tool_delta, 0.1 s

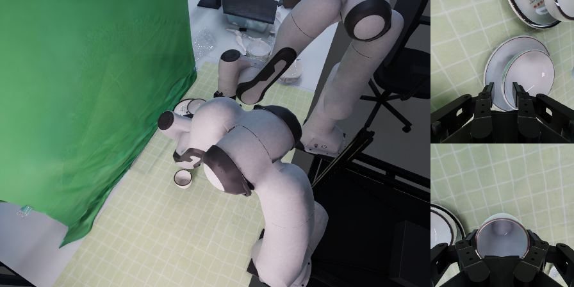R 54 937 726, -1 100 0, 78 0 -63, 70. L -73 983 586, 28 92 28, 65 -40 65, 28. Camera 1061, 0 86 51, 100 0 0

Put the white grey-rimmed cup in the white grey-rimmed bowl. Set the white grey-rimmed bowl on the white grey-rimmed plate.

R463499499500501500460 L490491465502500500541
